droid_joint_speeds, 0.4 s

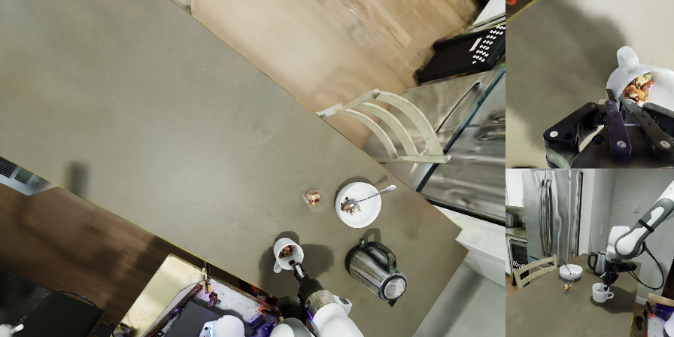R joints -1 -12 -2 -162 12 152 18, 377 -10 79, 3 10 -99, 51 85 10, 6. Camera 576 465 771, -1 -24 -97, 57 -80 19

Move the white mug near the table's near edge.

[0.01, 0.10, 0.00, 0.00, 0.06, 0.10, -0.06, 1.00]
